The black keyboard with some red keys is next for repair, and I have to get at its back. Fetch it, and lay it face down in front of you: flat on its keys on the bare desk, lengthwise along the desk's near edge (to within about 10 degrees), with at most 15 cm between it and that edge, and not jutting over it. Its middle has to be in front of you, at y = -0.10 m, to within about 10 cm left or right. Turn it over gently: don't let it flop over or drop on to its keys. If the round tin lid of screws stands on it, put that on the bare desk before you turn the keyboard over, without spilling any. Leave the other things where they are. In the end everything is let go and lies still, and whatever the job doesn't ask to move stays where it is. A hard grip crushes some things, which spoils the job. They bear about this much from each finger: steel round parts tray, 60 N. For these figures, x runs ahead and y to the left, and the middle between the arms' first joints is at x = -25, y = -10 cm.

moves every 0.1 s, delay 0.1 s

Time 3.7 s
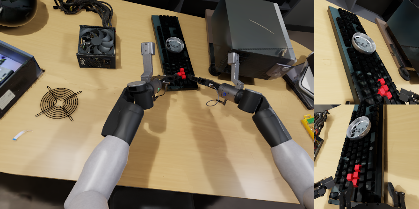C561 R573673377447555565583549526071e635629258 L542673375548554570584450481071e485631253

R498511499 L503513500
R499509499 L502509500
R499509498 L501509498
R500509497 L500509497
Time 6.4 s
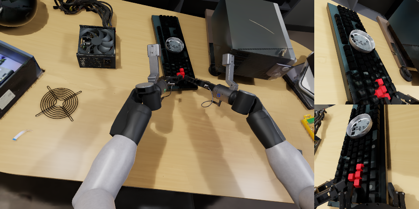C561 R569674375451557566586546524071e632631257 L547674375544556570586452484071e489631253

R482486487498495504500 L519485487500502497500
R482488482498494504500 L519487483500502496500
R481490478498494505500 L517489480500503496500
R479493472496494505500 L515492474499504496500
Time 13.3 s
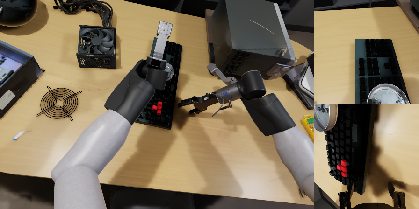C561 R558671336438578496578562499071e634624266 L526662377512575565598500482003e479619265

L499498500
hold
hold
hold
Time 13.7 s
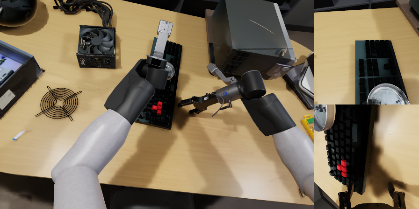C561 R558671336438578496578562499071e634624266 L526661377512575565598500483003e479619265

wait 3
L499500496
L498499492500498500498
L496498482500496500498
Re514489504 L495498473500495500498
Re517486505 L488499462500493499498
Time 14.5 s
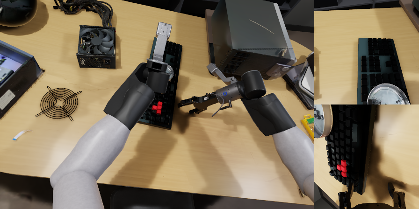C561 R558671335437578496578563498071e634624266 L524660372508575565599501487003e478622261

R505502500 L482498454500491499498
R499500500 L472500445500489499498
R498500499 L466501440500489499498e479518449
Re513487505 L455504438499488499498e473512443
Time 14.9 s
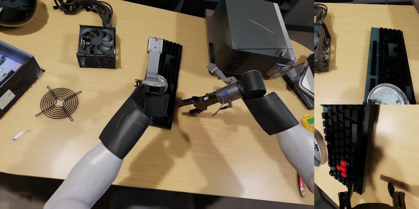C561 R558671335438578496578562499071e637621268 L515659353499575566600500501003e474630245

Re514486505 L449504438499487500498
R503501501 L444506440500487500498
L443509442500487500498
L438511446499487500498e475486432
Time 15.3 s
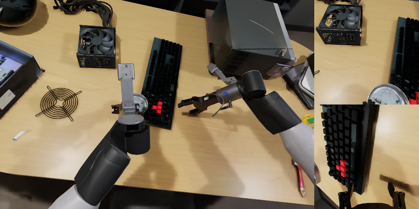C561 R559671336438579496579562499071e640619269 L495661328487575565598499520003e463632221

L436513447499487500498e479480431
Re509491503 L435516451499486500498
Re509491503 L438518455498487501498
R503500500 L445518463499489501498
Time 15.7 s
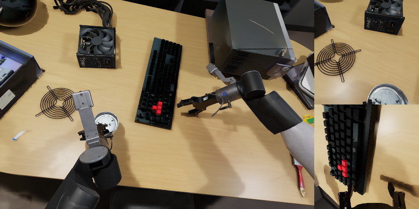C561 R558671335438578496578562498071e641617269 L471665308476575562592498538003e455623196

L451518469499490501498
L461518476499491501498e504488474
L468517481499492501498e507494481
L481514488499495500498
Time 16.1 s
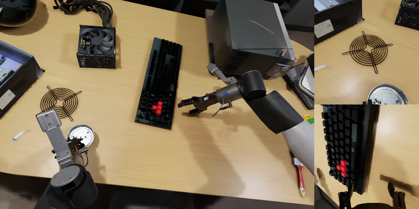C561 R559671335438578496578562498071e642616270 L453672297467575558587499550003e453615184

L487509493499497500498
Re505493503 L494508497
Re505493503 L498510499
L500510499
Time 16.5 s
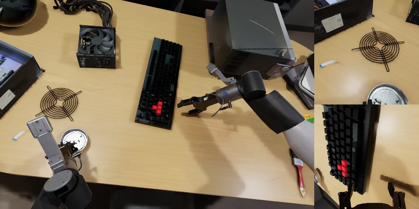C561 R558671335438578496578562498071e642615270 L449675294465575556585500553003e454614181

L500508500
L500505500
L500505500
L501503500500500500520
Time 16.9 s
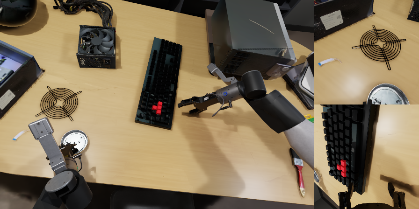C561 R559671335438578496578562499071e643615271 L449677294465575556585500553003e454614181

L501503499500500500520
L501503499500500500516
L500502499
L500502499
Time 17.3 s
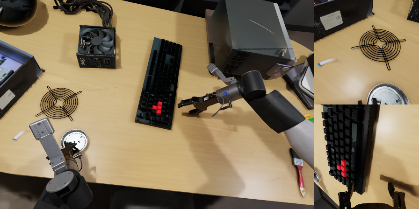C561 R559671335438578496578562499071e643614271 L449678294465575556585500553021e454614181

hold
hold
L500496500
L500492500
L500484501
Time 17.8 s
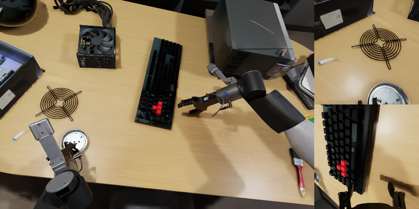C561 R559671335438578496578562498071e643614271 L449678294465575556585500553021e454614181

Re504495502 L500479501
Re504494502 L503479509500500500509
L506481515500500500509
L521479534501502499513
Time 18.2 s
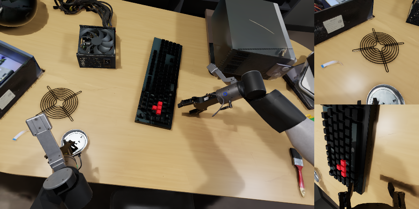C561 R559671335438578496578562499071e644613271 L449671295465576554584500554026e454616184

L536480547501504497509
L546482557501508493512
L549485559501511490508e519529559
L549488558500514488512e517521556
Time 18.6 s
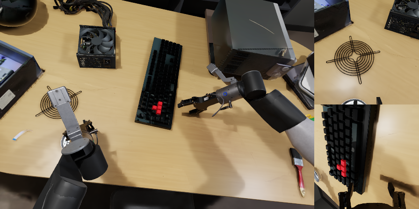C561 R558671335438578496578562499071e644613271 L464666312475579556588495547041e456625201

L551492556499516485509
R498500502 L550495556499517485513
R497501504500501500500 L550497554498517485508
R492502508500502500500 L551500552497517485512
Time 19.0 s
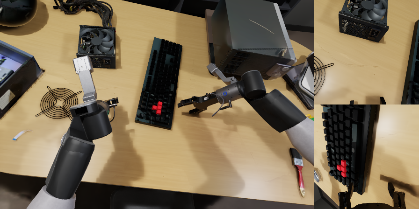C561 R558671336438578496578562498071e643613272 L484665335506582556594476525055e460630223

R490503511500503500500 L551501552498516485508e503483558
R487502513 L549505548498515485510e502478555
R486502514500503500500 L542508544497515488506
R485502514500503500500 L537510536497512491500
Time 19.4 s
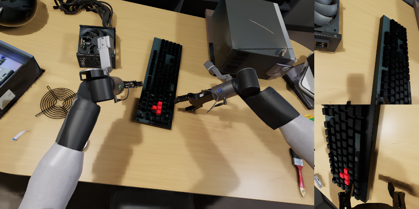C561 R554672340438578499578562495071e639614274 L506667355538579549589455503068e463625245

R485503514500503500500 L534509531498508492500
R486503514 L526511523499504496500e510482529
R487502512500502500500 L520511518500502499500e509485522
R491502509 L512509510
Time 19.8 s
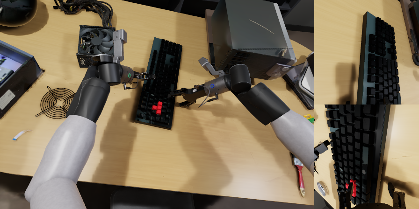C561 R549673346438578501578562492071e633614277 L518672366550575543584446495069e468619259

R494501506500501500500 L508506506
R497501503e494505499 L503502503
Re496505498
hold
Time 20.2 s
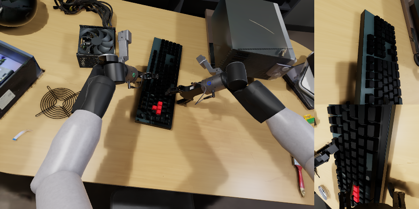C561 R547673348438578502578562491071e630614278 L521674369551575542584446495069e470617262

hold
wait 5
R496501500 L505502499
R491502501 L510503498
R489500501 L513502496
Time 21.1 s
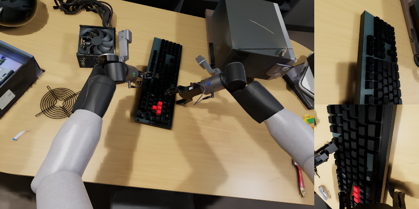C561 R545674348438578502578562491071e629615278 L522674369550575543584447495069e471617262

R489497500 L514499496
R490495500 L514497497
R487493500e491505499 L516496497e500498502
R486490499e492507497 L518495494e498498501
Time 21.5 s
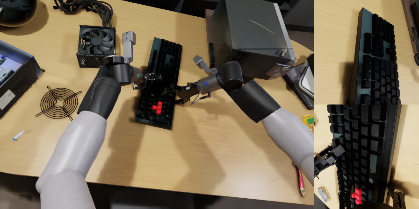C561 R544674348440580502579560491071e627615279 L524675368548576543585448496071e472618262

R485488497500501503500 L520493491500503498500
R484486492501501504500 L520491488500505497500
R484483488501501504500 L520490485500506496500
R485484482501502504500 L520491479499507496500
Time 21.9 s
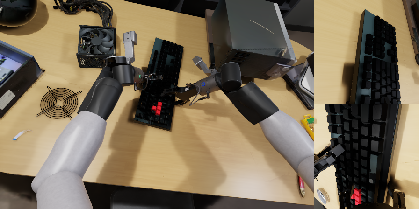C561 R543674346441581503580559489071e626618276 L524674367547577544586450496071e470618262

R484486479501502505500e503517482 L520494475499507496500
R483489474500503505500e502520477 L519496471499508496500e485499491
R482490471500504505500 L518497469499509496500e483497491
R480490470501504505500 L519498469499511497500
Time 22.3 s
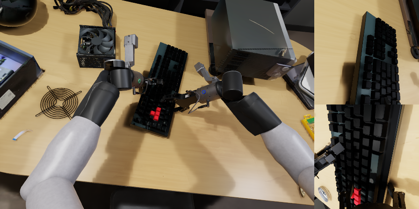C561 R541672336441580507579559483071e630624268 L525673360549577541586450491071e465618258

R483491472501505504500 L521497469499512496500
R483491474500506504500 L521498471498513496500
R483490478500506503500 L520499473498513497500
R483490482501507503500 L522498476498514497500e492488506
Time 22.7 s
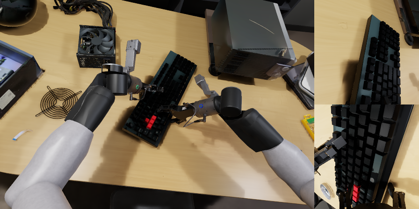C561 R538673326441580511577559476071e632628261 L526673353554577535584450482071e461616256

R482490486501508504500 L523498479498514497500e493484510
R482490490501509504500 L524499483498515497500
R483490494501510504500 L525500485498516497500
R484490499501510504500 L527500487497516497500
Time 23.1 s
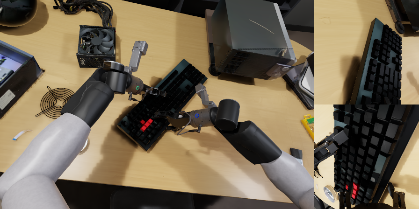C561 R535673320443580517573560466071e631632255 L530673350559577526580450468071e459611260

R486491503501510503500 L528500489497516497500
R487491507502510503500 L528500491497516498500e516479526
R488490510502511503500e495500504 L526501491496516499500e518477526
R489490512502510503500e496498507 L523501491497515499500
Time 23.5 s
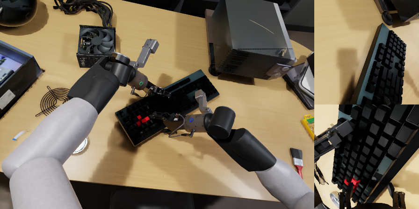C561 R531673318445580524566560455071e628635252 L536673351563576514572449454071e463604268

R491489514503508502500 L520501491497513499500
R493490514503508501500 L516502491497510499500
R495491514503508501500 L515502490497509499500
R496492513503506502500 L513502489497508499500
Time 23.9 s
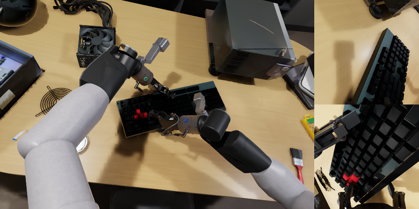C561 R527672320447579530560560447071e626635253 L541673351564576503564448443071e470598276

R498493513503505501500e501496508 L511502490497506500500
R500494513503504501500e504495509 L509504490498505500500
R501494513503503500500 L508504491498504499500
R501497508503503500500 L504503495497502499500
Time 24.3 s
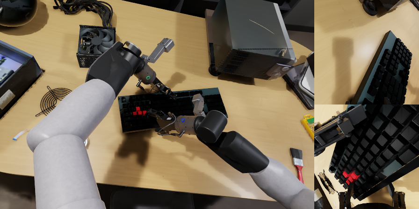C561 R526672320447579531557560444071e625635254 L543673351564577500561449440071e473597278

R500498503503502501500 L501501499497501499500
R501499497503501501500 L499500503
R502500492e510498497 L496500507
R505496491e513496500 L494497508
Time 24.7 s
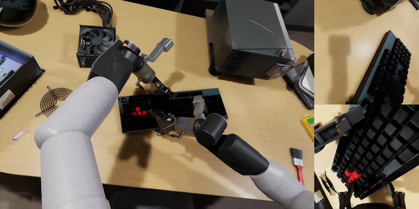C561 R526672319448578535556562445071e627634253 L543673352565576496559446441071e476596279

R509491494 L493495506
R522482500505497500500 L487492504501499500500
R535478502508495500500 L479489505
R553481506512493499500 L468488505502495498500e470493491
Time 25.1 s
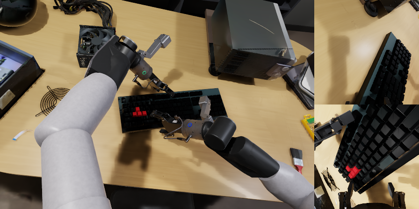C561 R532668318446576536557565449071e634632252 L539671353565576497560446441071e475594279

R562483511516491499500 L463489503503492497500
R570489515519489498500 L456494499503489497500
R571493516521488498500 L459494496504487496500
R572498517521488497500e548455468 L459496494505485495500
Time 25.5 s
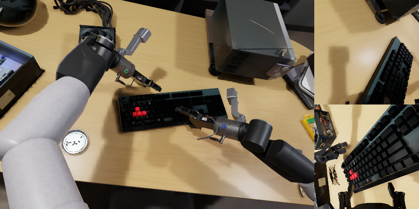C561 R554659324438564545561576477071e657620244 L524667354567573510566447446071e461594272

R572502518520488496500e536458473 L460497492505484494500
R571505521520488497500 L460500489505483494500
R571507523520488497500 L460502488505483494500
R569510526519489498500 L461505485504483494500
